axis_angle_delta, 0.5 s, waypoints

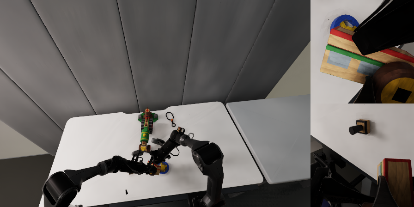R 236 -42 113, -27 64 -72, 0 -75 -66, 31. L 183 -29 147, 0 -76 -65, -24 -63 73, 51. Camera -75 -47 1007, 65 -4 -76, -9 -100 -3

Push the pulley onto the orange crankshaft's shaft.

right position: 0.1 -0.2 -0.2; rotation: -0.85 -0.31 0.42 1.3; gripper: 0.0
left position: 0.0 0.2 0.2; rotation: -0.31 -0.79 0.53 0.8; gripper: 6.8
